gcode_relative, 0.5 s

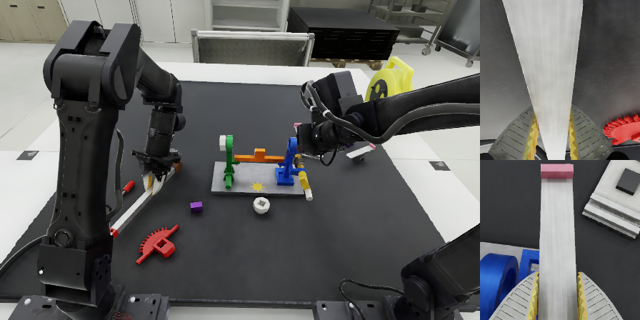R 363 -134 140, 70 10 -71, 15 -99 1, 20. L 282 254 37, -50 17 -85, -36 -93 2, 16. Camera -155 38 522, 76 -1 -65, 2 -100 4

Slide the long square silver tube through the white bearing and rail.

T1 G91 G1 X0.0 Y0.0 Z0.0 A0.0 B0.0 C0.0 S0.0
T2 G91 G1 X0.8 Y0.1 Z0.8 A0.3 B-0.1 C0.0 S0.0
